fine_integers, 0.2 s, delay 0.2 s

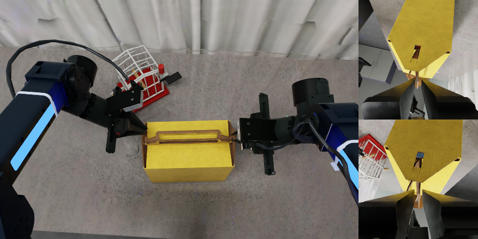R 353 -121 258, 12 71 -70, -98 -3 -21, 11. L 370 100 256, -11 -72 -68, 97 5 -22, 10. Camera 138 -3 873, 39 2 -92, 2 -100 -2
35343,-12103,25808,-17999,15974,5331,1054,37033,9981,25644,16635,19289,-9408,1031

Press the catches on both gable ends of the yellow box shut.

35754,-13674,25140,-18043,16626,6532,0,36210,11684,25122,17063,18423,-8021,0
